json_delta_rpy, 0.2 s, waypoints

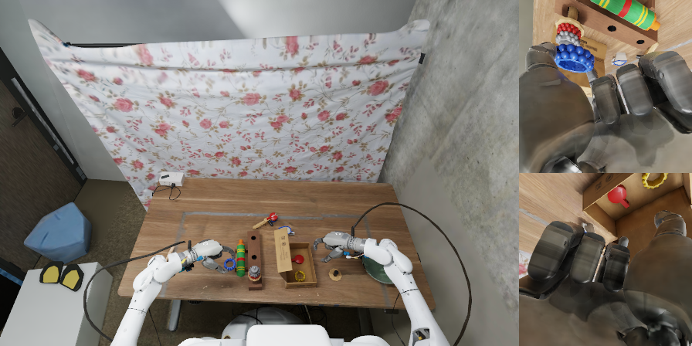R 445 -214 177, -15 34 -93, -94 -35 3, 46, tips -62 -134 236, -58 -190 236, -29 -144 135, -8 -146 131, 11 -151 124. L 385 188 206, -15 -45 -88, 94 -35 2, 48, tips -72 138 224, -74 199 225, -32 151 125, -12 153 123, 9 160 116. Camera -103 62 1332, 67 0 -75, 0 -100 0

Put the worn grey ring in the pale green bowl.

{"right": {"position": {"x": 4.1, "y": 22.4, "z": 23.7}, "rotation": {"roll": -0.2, "pitch": -0.7, "yaw": 0.8}, "grip": 0.51, "middle": {"middle_x": 0.0, "middle_y": -0.1, "middle_z": -0.1}}, "left": {"position": {"x": 2.1, "y": 27.4, "z": 6.1}, "rotation": {"roll": 0.4, "pitch": 0.0, "yaw": 0.4}, "grip": 0.01, "thumb": {"thumb_x": -0.1, "thumb_y": -0.1, "thumb_z": 0.0}, "index": {"index_x": 0.1, "index_y": -0.1, "index_z": 0.0}}}
